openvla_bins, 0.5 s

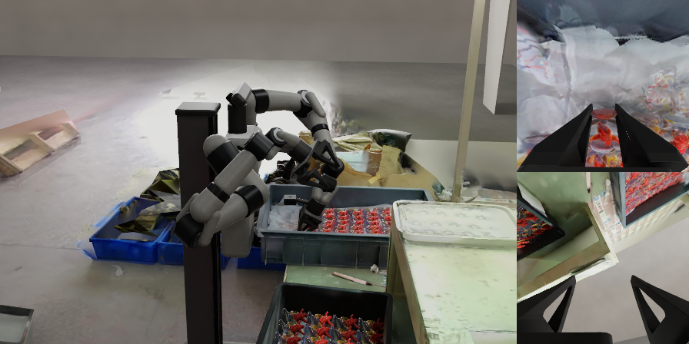R 200 9 1702, 78 61 15, 38 -65 65, 89. L 145 206 2096, -44 83 33, 5 -35 94, 35. Base. Camera 963, 0 -94 -34

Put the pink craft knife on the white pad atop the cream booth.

128 128 128 128 128 128 252 131 129 127 128 129 129 130 128 128 128
